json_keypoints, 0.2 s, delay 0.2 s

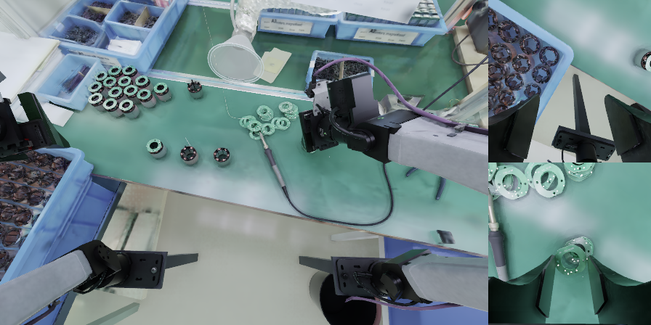R 340 -170 60, 57 21 -79, 36 -93 1, 42. L 238 445 181, 46 17 -87, 34 -94 0, 84. Camera 52 1 556, 39 3 -92, 3 -100 -2
{"right": {"points": [271.7, -195.6, 154.7, 329.3, -141.3, 59.4, 351.4, -199.3, 59.9]}, "left": {"points": [183.1, 425.2, 286.1, 255.7, 396.1, 181.2, 220.5, 494.2, 181.4]}}

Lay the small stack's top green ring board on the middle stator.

{"right": {"points": [258.8, -182.0, 167.8, 318.7, -134.4, 72.0, 335.6, -182.4, 72.1]}, "left": {"points": [183.0, 425.2, 286.0, 255.7, 395.6, 181.1, 220.3, 494.4, 181.3]}}
